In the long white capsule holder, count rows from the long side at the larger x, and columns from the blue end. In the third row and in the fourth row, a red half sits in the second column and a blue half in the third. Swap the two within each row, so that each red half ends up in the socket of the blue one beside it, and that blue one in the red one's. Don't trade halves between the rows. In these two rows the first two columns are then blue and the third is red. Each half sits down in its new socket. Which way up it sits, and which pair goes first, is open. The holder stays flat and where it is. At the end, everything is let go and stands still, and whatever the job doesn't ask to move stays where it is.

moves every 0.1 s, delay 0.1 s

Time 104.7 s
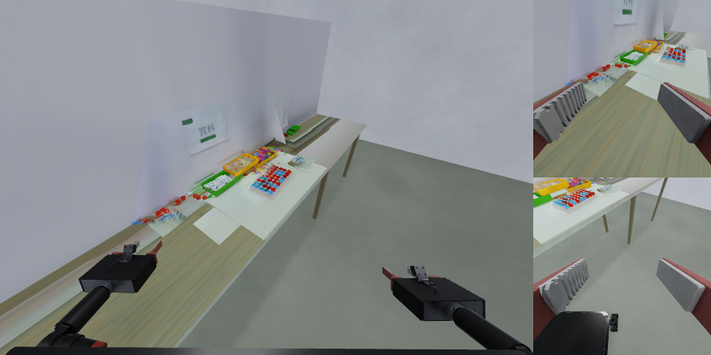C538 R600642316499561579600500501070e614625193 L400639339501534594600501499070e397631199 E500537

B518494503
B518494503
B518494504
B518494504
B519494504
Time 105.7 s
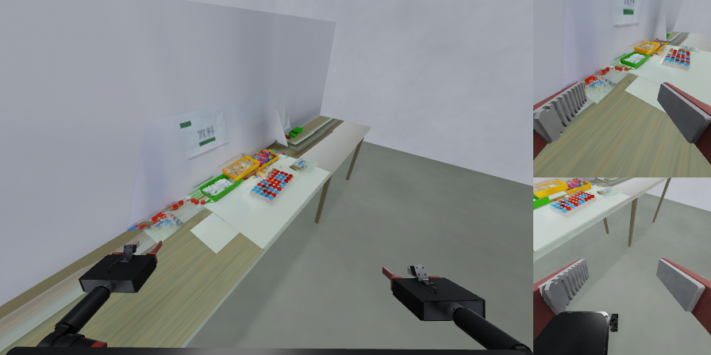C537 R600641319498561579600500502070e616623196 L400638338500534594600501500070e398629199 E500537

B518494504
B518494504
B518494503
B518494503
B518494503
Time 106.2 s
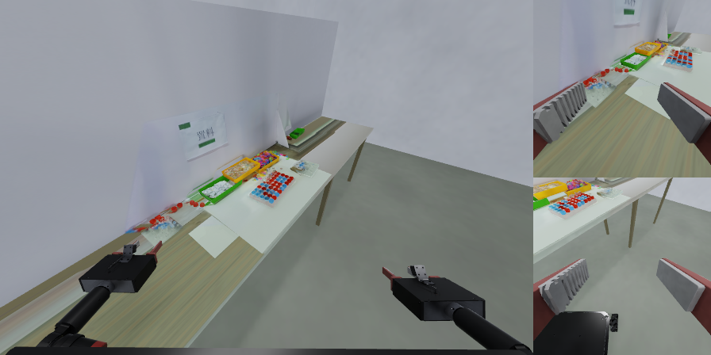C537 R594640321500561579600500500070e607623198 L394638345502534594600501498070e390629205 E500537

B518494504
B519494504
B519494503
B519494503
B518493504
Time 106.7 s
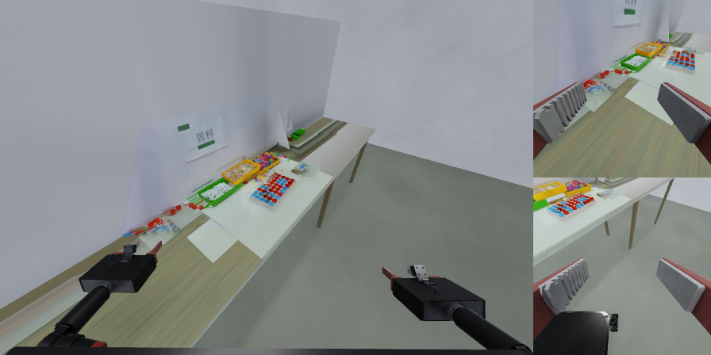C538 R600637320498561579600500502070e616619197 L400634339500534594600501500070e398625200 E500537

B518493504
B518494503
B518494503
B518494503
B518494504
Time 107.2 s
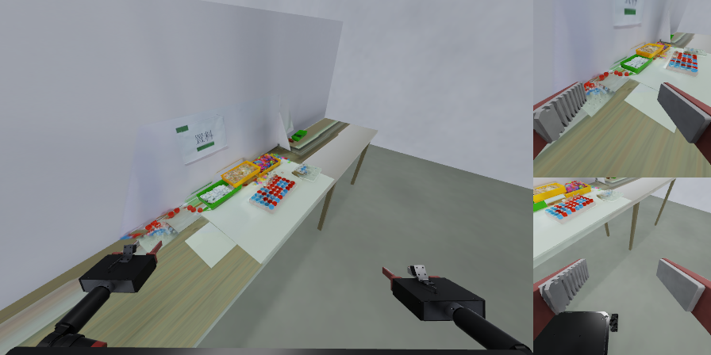C537 R601641324499561579600500501070e615624200 L401639347501534594600501498070e397630207 E500537

B518494504
B518494503
B518494503
B518494503
B518494504
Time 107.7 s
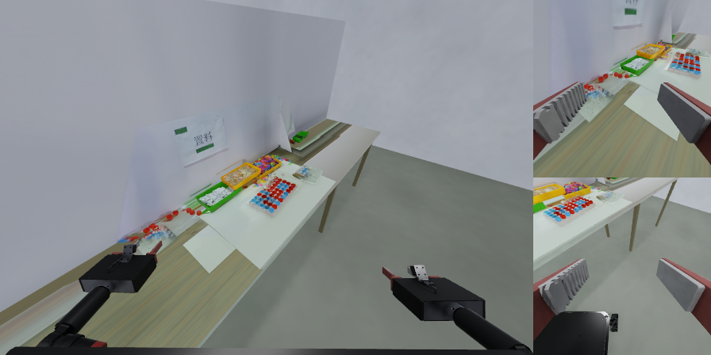C537 R601643320499561579600500501070e615626197 L401641342501534594600501499070e398632202 E500537

B518494504
B518494503
B518494503
B519494503
B519494503
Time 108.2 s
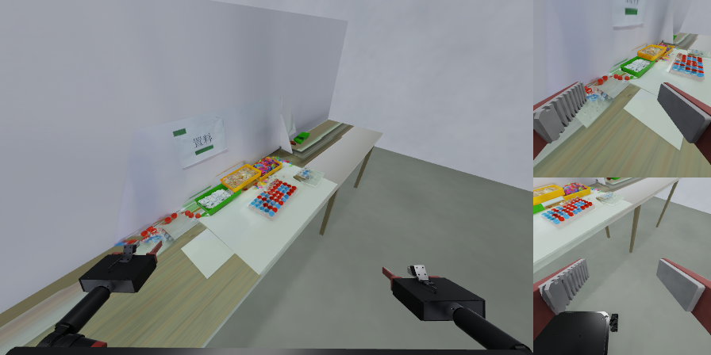C538 R599642315498561579600500502070e615624192 L399639335500534594600501500070e398630195 E500537

B519494504
B518494504
B518494504
B518494503
B518493503
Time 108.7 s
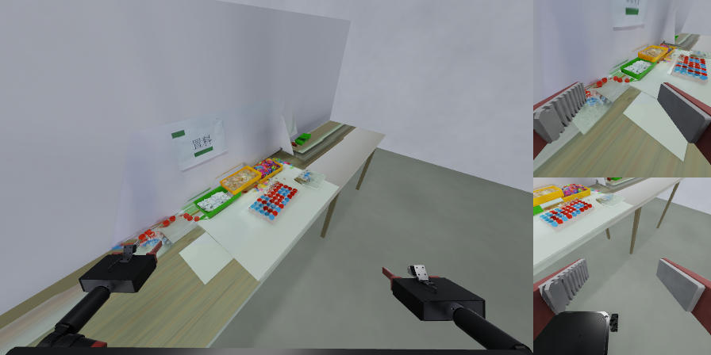C539 R598646319498561579600500502070e613629196 L397643339500534594600501500070e396635199 E500537

B518493503
B518493504
B518494504
B518494503
B518494503
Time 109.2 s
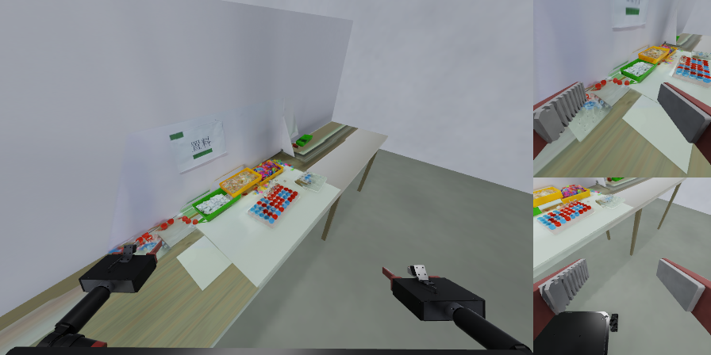C538 R599639318499561579600500502070e614622195 L399637339500534594600501500070e397628199 E500537

B518494503
B518494503
B518494504
B518494504
B518494504
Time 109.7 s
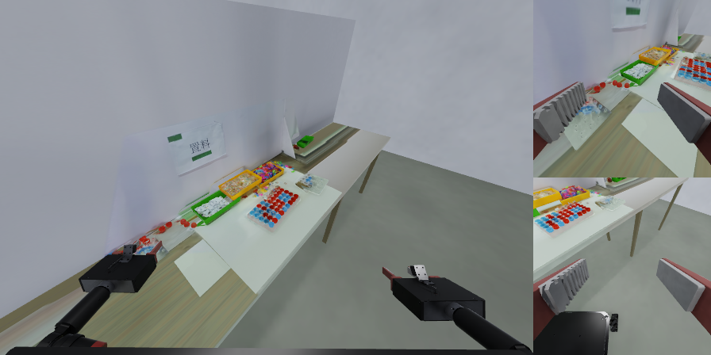C538 R598644322499561579600500502070e613626199 L398641343500534594600501499070e396632203 E500537

B518494503
B518494503
B518494503
B518494503
B518494504
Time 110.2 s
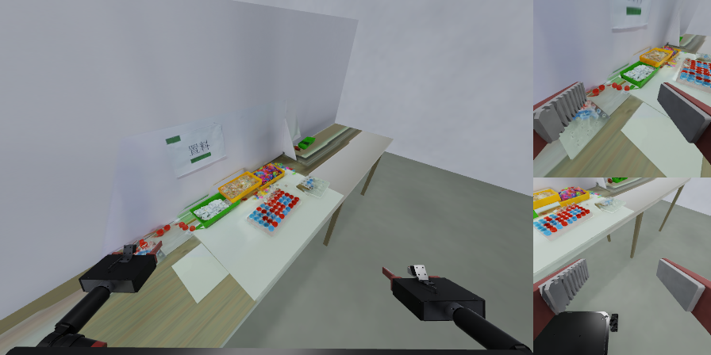C538 R606642320498561579600500503070e622625197 L406640340500534594600501500070e405631200 E500537

B518494504
B519494503
B519494503
B519494503
B518494504
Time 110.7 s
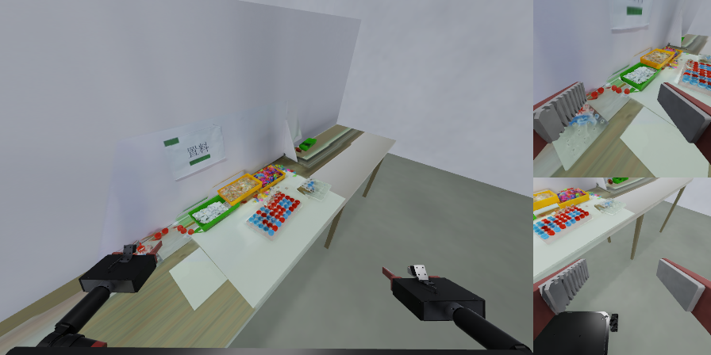C537 R602642319499561579600500501070e616625196 L402639342501534594600501499070e399631202 E500537

B518494504
B518493503
B518493503
B518493503
B518494503
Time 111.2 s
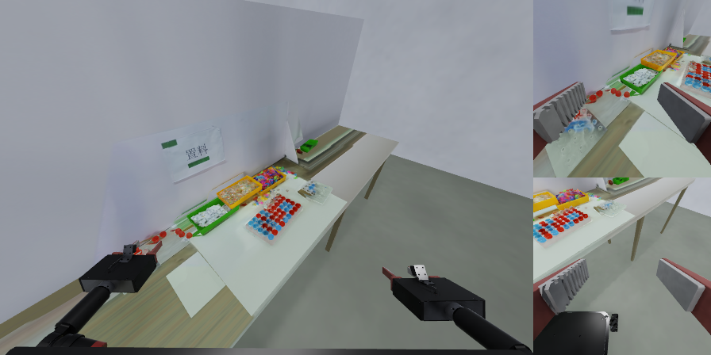C538 R601641318498561579600500502070e617624195 L401638338500534594600501500070e400630198 E500537

B518494504
B518494504
B518494504
B518494504
B518494503
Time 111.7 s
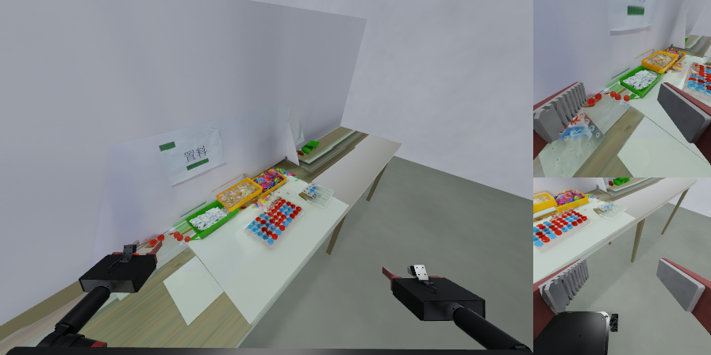C538 R597640314499561579600500501070e611622191 L397637336501534594600501499070e394628196 E500537

B518494503
B518494503
B518494503
B518494503
B518494503
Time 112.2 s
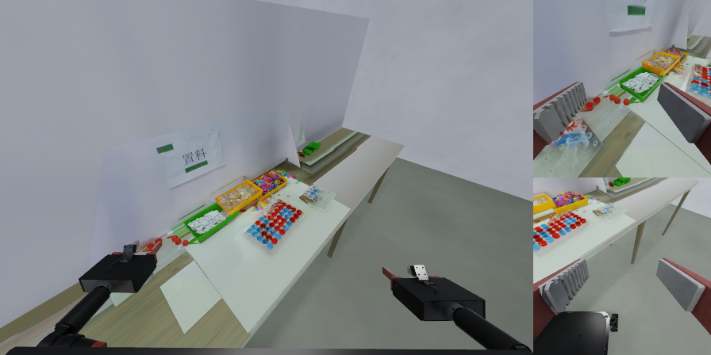C537 R600642318498561579600500503070e617625195 L400639338500534594600501500070e399631198 E500537

B518494504
B518494504
B518494504
B513495502
B509496501
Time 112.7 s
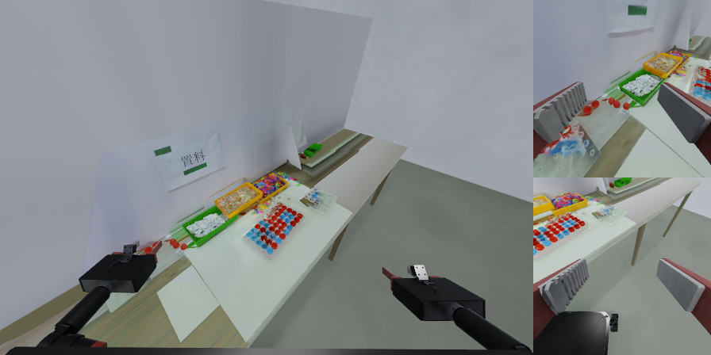C537 R600643318499561579600500501070e615625194 L400640339501534594600501499070e398631199 E500537

hold
hold
hold
hold
hold
R492502505500498500487 L508502502499502500488
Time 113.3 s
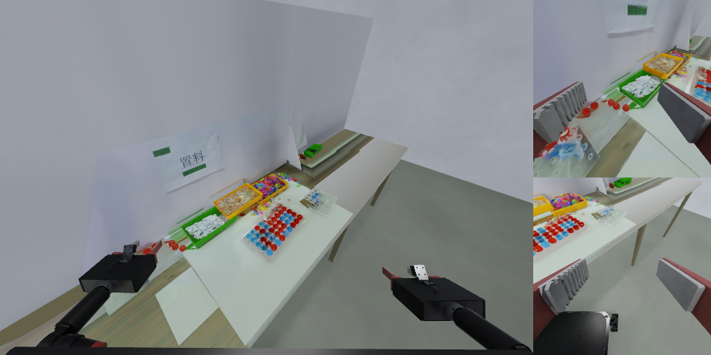C537 R599640318499561579600500501070e613623196 L399637341501534594600501498070e395629201 E500537

R485504511499496500488 L517504505498504501488
R476506518499494499482 L526506508497506502481
R470507522499492499486 L532507509496507502486
R462510528498489500481 L541509511494509502481
R457512533498488500486 L548511514493510502486
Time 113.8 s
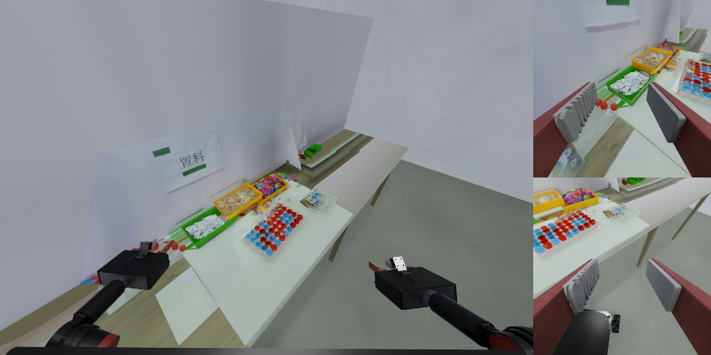C537 R585644327489563577599500514041e609631211 L414641344511541590599502487042e395632211 E500537

R451513537498487499480 L554512516493512502480
R448516538498486499485 L556514516493513502485e497511546
R448517539498486499481 L557515516493513503481
R448518539497486499486 L557516517493513503486
R448519539498486499482 L557517517493513503482
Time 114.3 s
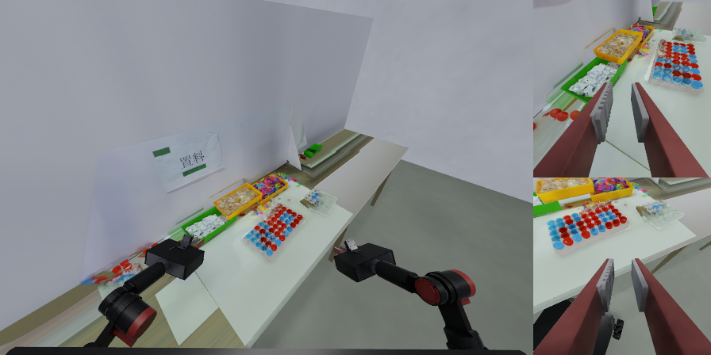C537 R562653345474567569593499536015e603637235 L440649351527553580594504466016e395637231 E500537

R448520538498486500487 L556518517493512503487
R453519533498487500500 L556518516493512502500
R458517530498488499500 L556518516493513502500
R467515525498491499500 L550518515493512502500
R473512521499493500500 L544516514494510502500
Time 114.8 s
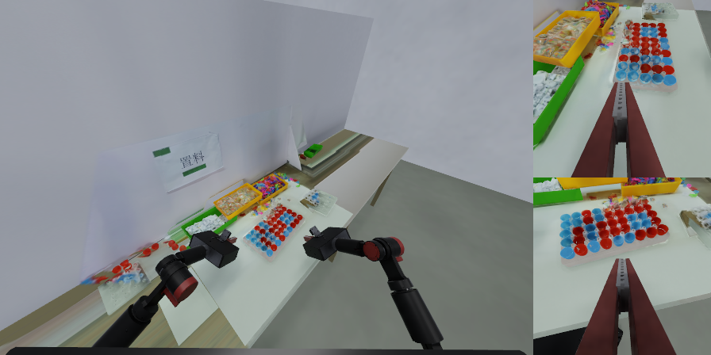C537 R538664363460570559583500557000e594635257 L470660359541565564583502445000e403637254 E500537

R480509514499494500500 L536513511496508502500
R485505510499496500500 L531510509496507501500
R493502506 L522508506497505501500
R498500502 L515505505498503501500
L508503503
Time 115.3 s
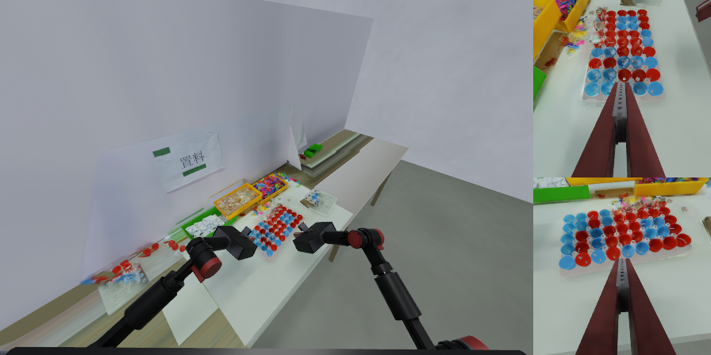C537 R530667369456571554578501562000e591633265 L486666363546571553576500435000e410633268 E500537

L503499501
hold
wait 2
L506504508
L512508515
L519510522
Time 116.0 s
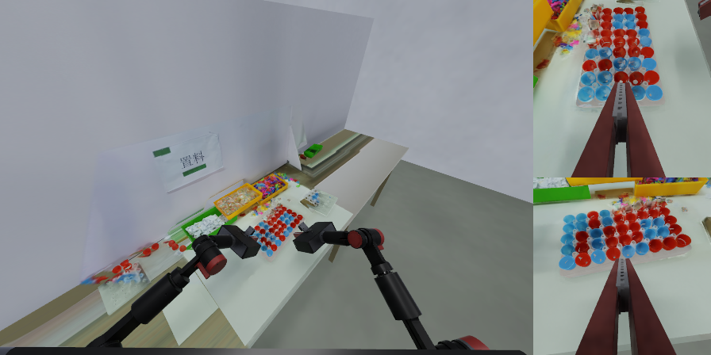C537 R530667369456571554578501562000e591633265 L489668365546571552575500434000e413631271 E500537

L523513527
L517516520
L510517512
L504514505
L502510502
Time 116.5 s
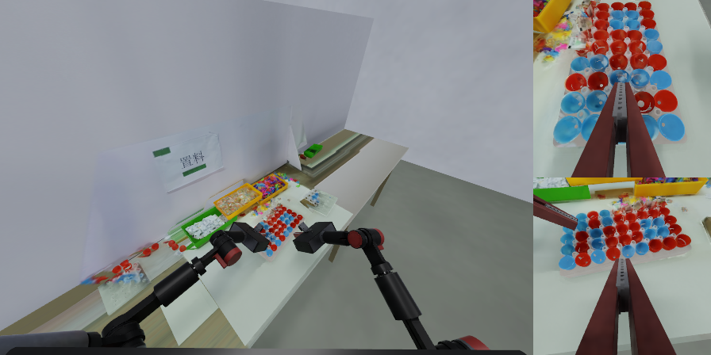C537 R530667369456571554578501562000e591633265 L497676374547572552575499434000e420627278 E500537

L500505501
hold
hold
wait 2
L499502501
L498504502
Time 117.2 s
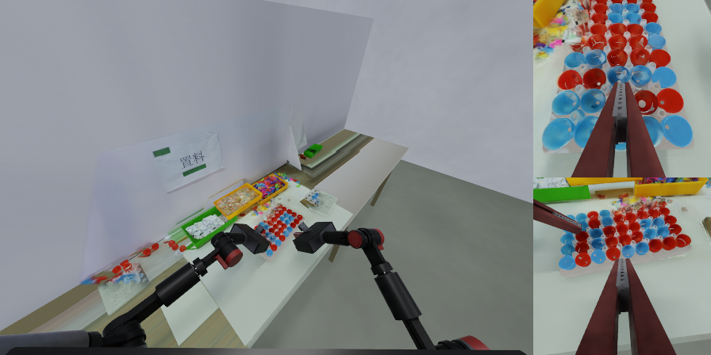C537 R530667369456571554578501563000e591633265 L497678375547571552575499434000e420627278 E500537

L499506501
L500508500
L500508500
L500507500
L500505500500500500514
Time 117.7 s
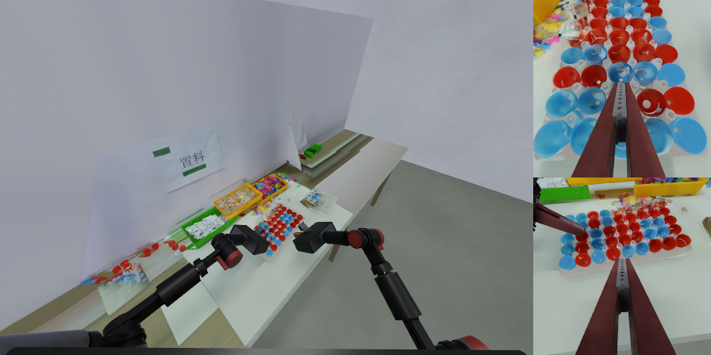C537 R530667369456571554578501563000e591633265 L497681375547571552575499434000e420627278 E500537

L500504500500500500505
L500503500
hold
L500500500500500500507
L500501500500500500507
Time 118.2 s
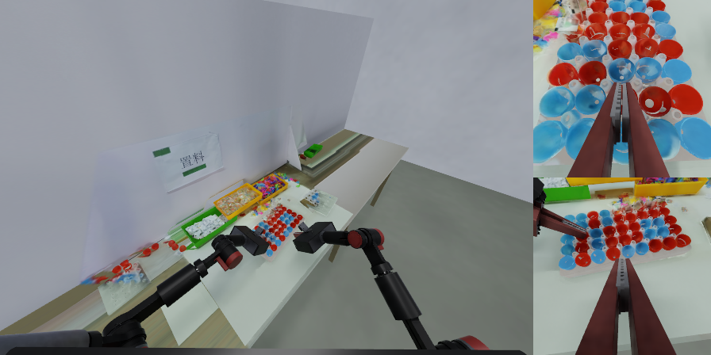C537 R530667369456571554578501563000e591633265 L497683375547571552575499434003e420627278 E500537

L500501500500500500506
L500501500500500500505
L500496500
L500490500
R491502503 L500486500
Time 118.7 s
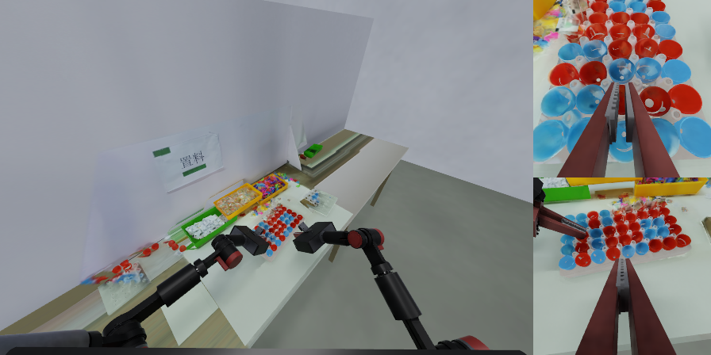C537 R530667369456571554578501563000e590633266 L497682375547571552575499434006e420627278 E500537

R483504507 L500484500
R474505511 L494483499
R468506513 L487483497
R460507516 L474491495
R455507519 L463497493
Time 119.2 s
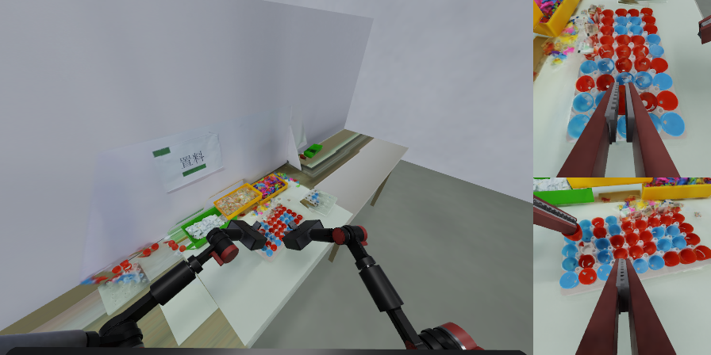C537 R516671375456571554578501563000e581629272 L492672374547570553575500434006e415628277 E500537

R458506517 L460501492
R463506515 L463501492
R476511510 L471501493
R486515506 L477501495
R494513502 L488500498
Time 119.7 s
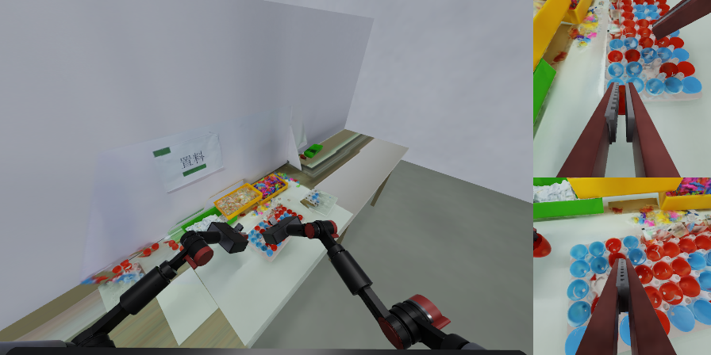C537 R500676382455571554578501563000e570623279 L475672371547571553575500434006e403631273 E500537

R498509500 L496501499
R499504501
hold
hold
hold
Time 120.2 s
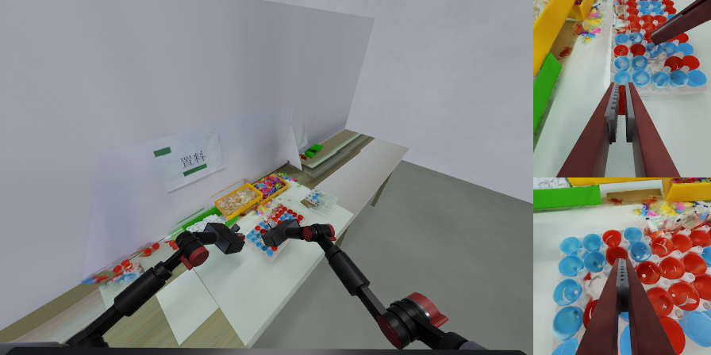C537 R500679382456571554578501562000e570622280 L473672371546571553575500434006e401631273 E500537

hold
R501502500
R502504500
R502507500
R501508500
R500508500
R500507500
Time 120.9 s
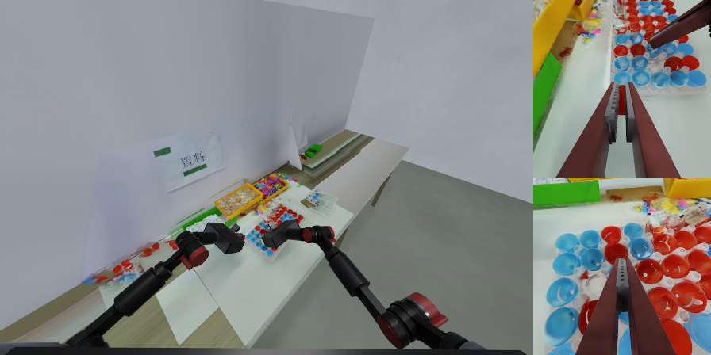C537 R501682382456571554578501563000e570622280 L473672371546571553575500434006e401631273 E500537

R500506499500500500514
R500504500500500500505
R500502500
R500502500
R500501500500500500507
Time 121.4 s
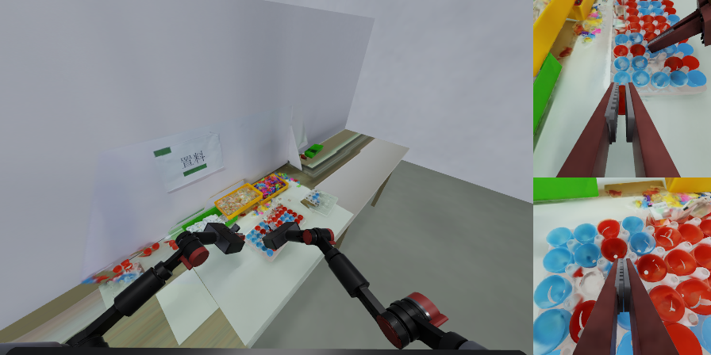C537 R501683382456571555578501562000e570622280 L473672371546571553575500434006e401631273 E500537

R500501500500500500507
R500501500500500500507
R500501500500500500506
R500496500500500500505
R500490500500500500505
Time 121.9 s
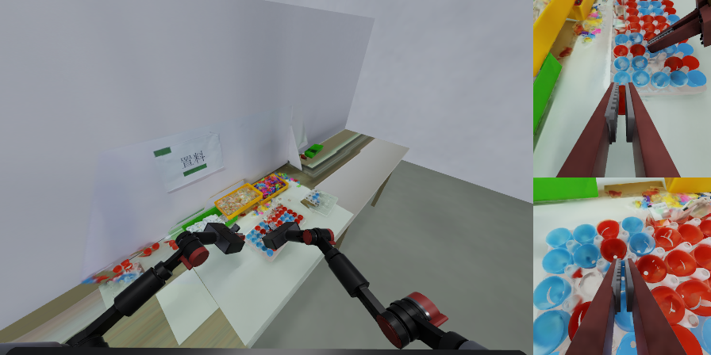C537 R501683382456571554578501563004e570622280 L473672371546571553575500434006e401631273 E500537

R500485499
R500482500
R495483495
R492484490
R489495485
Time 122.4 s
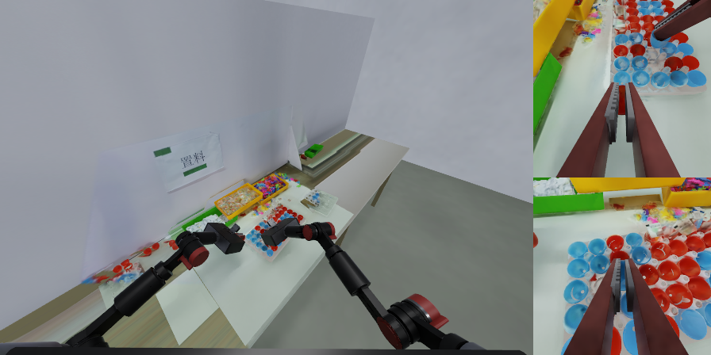C537 R499675380456571554578501563004e569623279 L473672371546571553575500434006e401631273 E500537

R487505483
R491510488
R496510495
R499506499
hold
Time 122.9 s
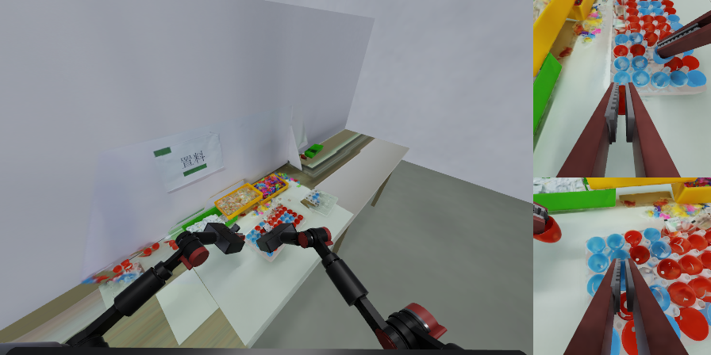C537 R495677375455571554578501563004e568624275 L473672371546571553575500434006e401631273 E500537

hold
hold
R501502500
R502504500
R501507500
R500509500
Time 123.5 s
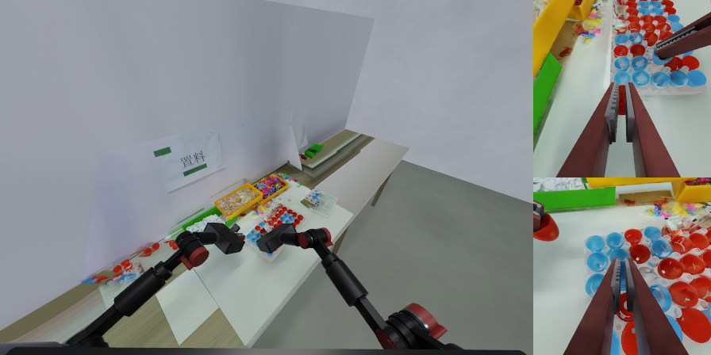C537 R495678375455571555578501563004e568624275 L473672371546571553575500434006e401631273 E500537

R500509500
R500509500
R500507500
R500505500
R500502500500500500495
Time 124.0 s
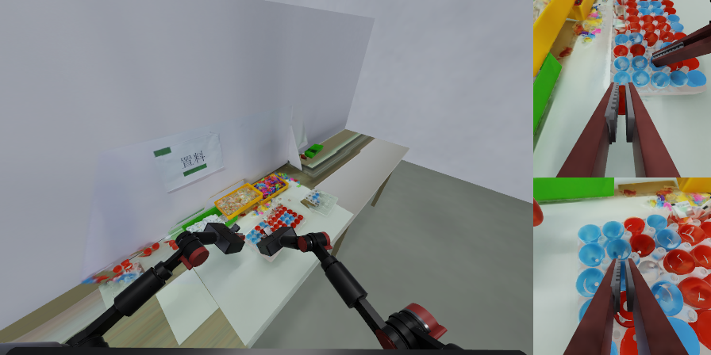C537 R495683375456571554578501563004e568625275 L473672371546571553575500434006e401631273 E500537

R500501500500500500495
hold
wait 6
R500496500
R500493500
R500490500
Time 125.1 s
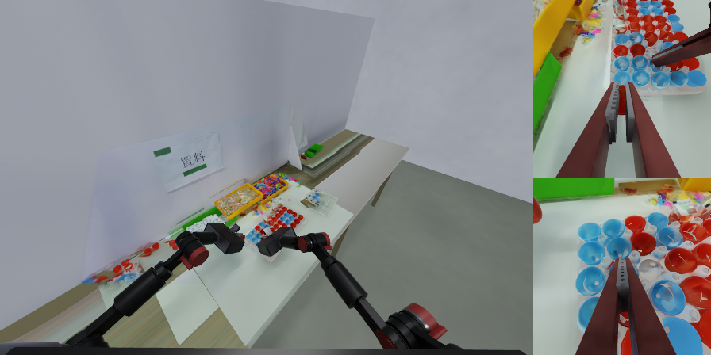C537 R495682375455571554578501563000e568625274 L473672371546571553575500434006e401631273 E500537

R500489500
R508488499 L508500503
R515487498 L517500506
R528492495 L525500509
R537496494 L530499511
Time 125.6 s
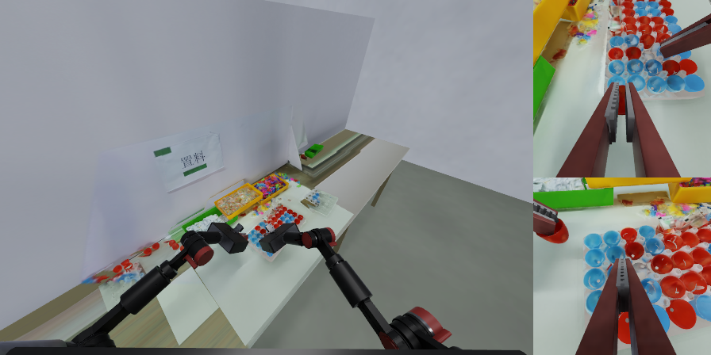C537 R499676374455571554578501563000e571626273 L478673372547572552575499434006e405630274 E500537

R546499492 L537499514
R549497492 L542499516
R545499492 L540498514
R538499494 L534498512
R528499495 L523504509
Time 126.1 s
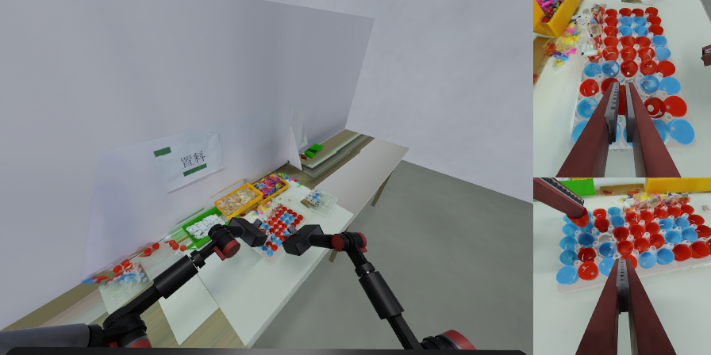C537 R523674370455571554578501563000e585632266 L498674379547572552575499434006e420624282 E500537

R523499496 L515510506
R512500498 L507511503
R502500499 L503508501
L501503500
hold
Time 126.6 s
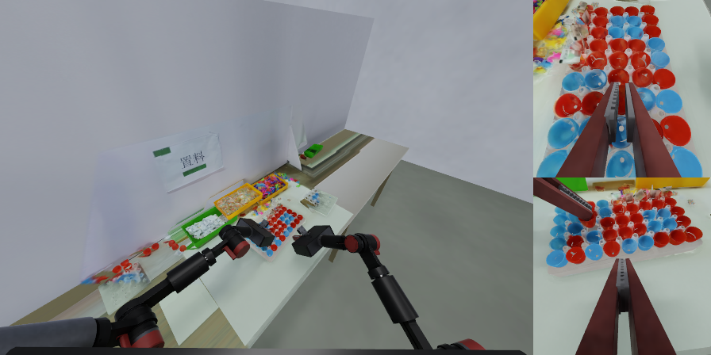C537 R530673369456571555578500563000e590633264 L502678381547571552575500434006e425622284 E500537

hold
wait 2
L499503502
L498505503
L499506502
L500507501
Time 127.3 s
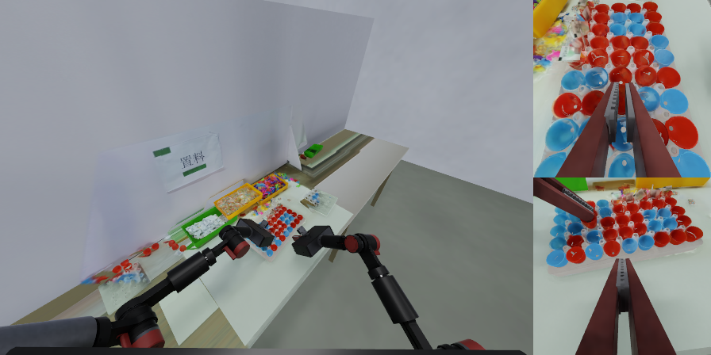C537 R530673369456571555578500563000e590633264 L502679382547571552575500434006e425621284 E500537

L500508500
L500507500
L500505500
L500504500
L500502500500501500494
